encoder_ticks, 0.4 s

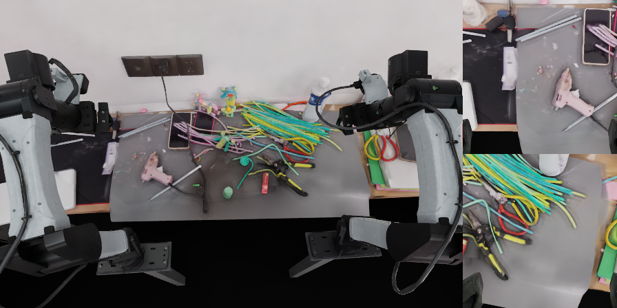R joints -7 70 85 -79 -7 -14, 256 -321 288, 45 7 -89, 14 -99 -1, 94. L joints 13 76 98 -83 6 11, 274 357 323, 49 1 -87, 1 -100 0, 98. Camera -146 24 861, 49 -2 -87, -6 -100 -1
1969,2840,3017,1146,1964,1893,94,2199,2911,3158,1103,2115,2176,98

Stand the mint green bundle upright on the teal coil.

2078,2765,2884,1230,1918,1858,87,2199,2911,3158,1103,2115,2176,98
